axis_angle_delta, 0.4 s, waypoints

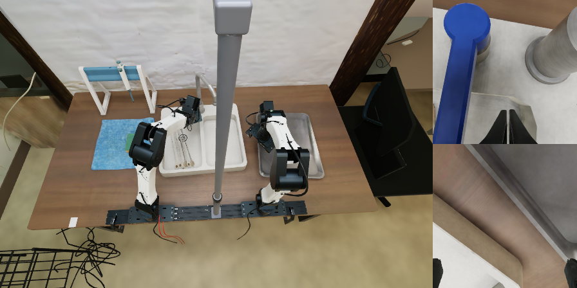R 287 -253 126, 11 3 -99, -73 -67 -10, 95. L 482 64 87, 61 -6 -79, 14 -97 18, 4. Camera -183 -19 999, 48 -3 -88, -5 -100 1

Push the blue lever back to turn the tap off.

right position: 0.0 0.0 0.0; gripper: 9.5
left position: -0.4 2.4 0.0; rotation: -0.55 -0.83 -0.07 1.6; gripper: 0.3
